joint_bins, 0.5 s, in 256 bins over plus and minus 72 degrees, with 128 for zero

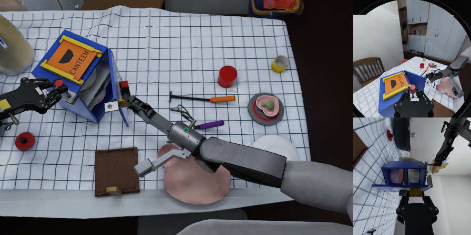R joints 37 18 -84 -81 -45 14 -18, 439 193 160, 59 81 0, 0 0 100, 40. L joints 23 63 -24 -96 -48 12 -60, 429 336 272, 58 -73 -37, -78 -62 0, 18. Camera 116 73 856, 37 -1 -93, -1 -100 0

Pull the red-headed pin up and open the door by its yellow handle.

133 138 133 134 134 111 123 134 129 129 128 128 127 127 129 54
